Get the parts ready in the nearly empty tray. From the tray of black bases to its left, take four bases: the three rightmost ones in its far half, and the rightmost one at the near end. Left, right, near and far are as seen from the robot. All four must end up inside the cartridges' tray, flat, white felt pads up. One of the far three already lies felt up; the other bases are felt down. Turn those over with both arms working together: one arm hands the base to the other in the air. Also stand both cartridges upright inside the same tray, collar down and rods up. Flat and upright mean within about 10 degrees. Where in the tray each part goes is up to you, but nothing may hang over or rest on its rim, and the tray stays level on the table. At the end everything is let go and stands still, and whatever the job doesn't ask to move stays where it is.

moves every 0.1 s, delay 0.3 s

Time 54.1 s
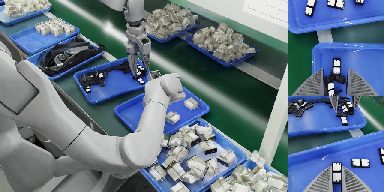C539 R503717508478576561595501532018e484652382 L495707554506600503412507453049e417583527

L499502499
L499502499
L499502499
hold
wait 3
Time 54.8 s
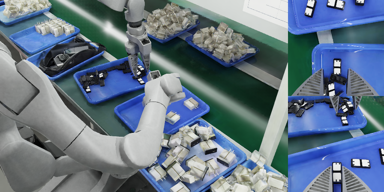C539 R503717509478576561595501532018e483652382 L495708554506600503412507454049e417583527

R500499500500499500540 L500504500500500500495
R500498499500499500540 L500507500500500500495
R501495499500500500529 L499508500500500500490
R502492499500500499510 L500507500500500500490
R503485496 L500506500500500500490
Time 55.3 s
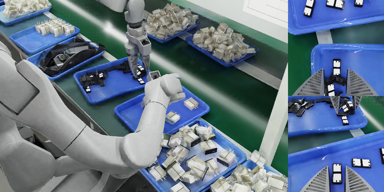C539 R502717508478577560594501533042e484652382 L495709554506600503411507454046e417584527

R504479495 L500505500500500500491
R511475493497506503500 L500505500500500500494
R518472492495511505500 L500506500
R522478495494515505500 L500506500
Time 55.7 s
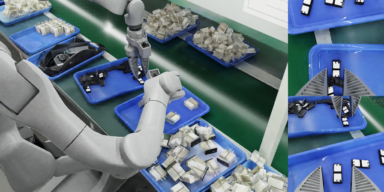C539 R502714507479577560594500533061e484651382 L495711554506600503411507454030e417586527

R522487499494516506500 L500505500
R520492500493516507500 L500505500
R521492500493517506500 L500506500e505503494
R519491500494518505500 L500506500e505503494
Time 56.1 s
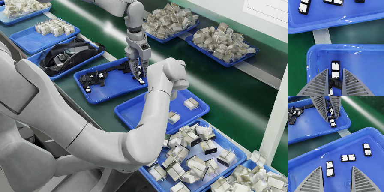C539 R510706504484580558598508517061e487649385 L495714554506600503411507454027e418587526

R517493498494518505500 L504501499
R526492492492520502500e527464504 L504501500
R531489488490523501500e525465505 L502503499
R529488484489524499500e517475507 L501503498
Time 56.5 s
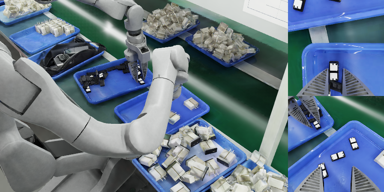C539 R515705505489584554598518494061e489646394 L494717554505600504411507454027e419589525

R527487480489526497500e511483506 L501503499
R521488476488527494500e508488499 L501502499
R516489472487527492500e514479488 L501501499
R513492467486528491500 L501501499
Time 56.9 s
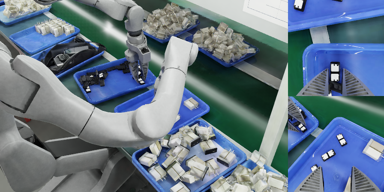C539 R521704503498588548595518473061e495639395 L495718554506600504411507454027e419589525

R514492464486528490500e535424476
R521486471491522492500e529430483
R522486481496516494500e519449490
R521488495500509495500e509470496
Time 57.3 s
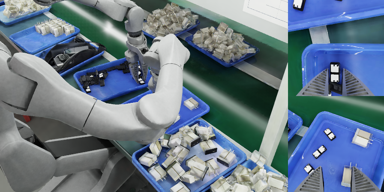C539 R521705497513593536587507451061e499632392 L495718554506600504411507454027e420590524

R511494504501503497500 L500500499
R502500504
R500503502
R501504500e503488500
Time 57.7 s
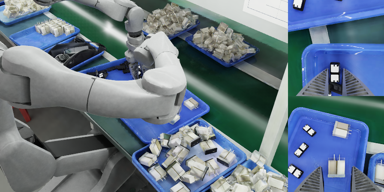C539 R526705490524593526577497436061e506616388 L495718554506600504411507454027e420590524

R500505500500501500500e504485501
R504495506
R500497506
R498501502
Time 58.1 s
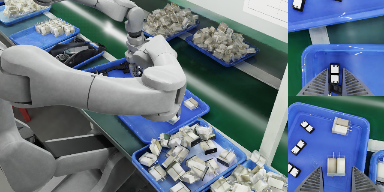C539 R526708489525594524577496436061e506615388 L495719554506600504411507454027e420590524

Re502493501
Re502493501
R501494505
R499496504
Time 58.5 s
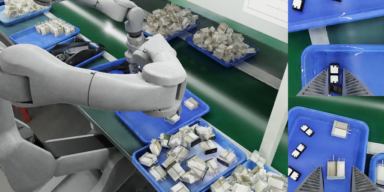C539 R526708490526593525576496436061e507612389 L495719554506600503411507454027e420590525

R499497503
R499498501
R500499501
hold
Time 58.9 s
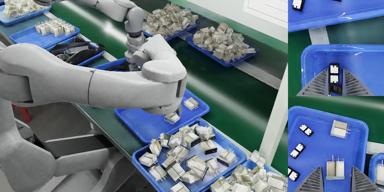C539 R526708490526593525576496436061e507611389 L495719554506600503411507454027e420590525

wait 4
R500505500 L500500500500500500495
R500509500 L500500500500500500495
R500512499500500501500 L500500500500500500490
R500513499e501495503 L500500500500500500490
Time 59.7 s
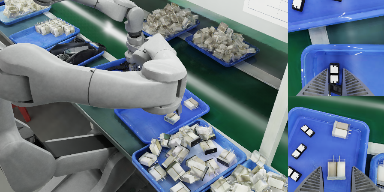C539 R526707491526593526576497436061e507611389 L495719554506600503411507454025e420590525

R501513498e502493504 L500500500500500500491
R504505504 L500500500500500500493
R503502504 L500500500500500500495
R501505500 L500500500500500500495
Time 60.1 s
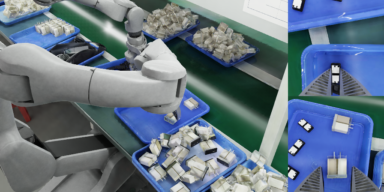C539 R525713490524594525576498436061e507611389 L495719554506600503411507454014e420590525

R501508499 L500500500500500500505
R500509499e501494504
R500506499e502490505
R503498504
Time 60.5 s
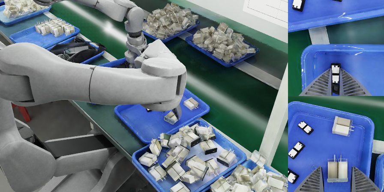C539 R526714491525593526576498435061e507610390 L495719554506600503411507454014e420590525

R502501503
R500504500
R500504500
R500505499e501494504
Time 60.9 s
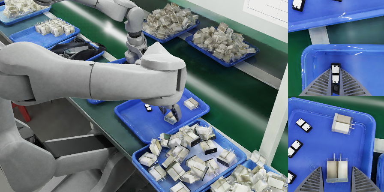C539 R526716491525593526576498436061e507608391 L495719554506600503411507454014e420590525

R500504499e501494504 Le503500496
R503497504 Le503500496
R501499502
hold
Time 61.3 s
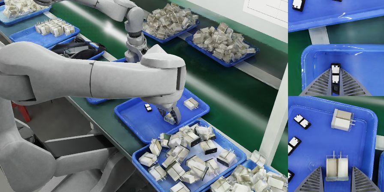C539 R526718490524594525576498436061e508608391 L495719554506600503411507454014e420590524

hold
hold
R500500500500500500495
R500500500499500500495
R500500500500500500490
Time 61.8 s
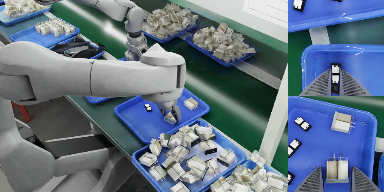C539 R526718491525593526576498436061e508607392 L495719554506600504411507454014e420590524

R501500499500499500490
R501500499500500500490
R501500500500500500490
R501500500500500499490
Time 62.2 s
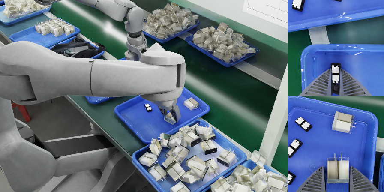C539 R526718491524594526576498436050e508607392 L495719554506600503411507454014e420590524

R500500499500500500495
R500500500500500500495
R500500500500500500495
R500500500500500500505 L500499499
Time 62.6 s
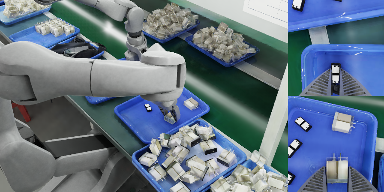C539 R526717491525593526577498436046e508607392 L495719554506600503411507454014e420589524

R500499500 L501499499
R500498500 L500497498
R500497500 L500495497
R500496500e501490503 L500489497
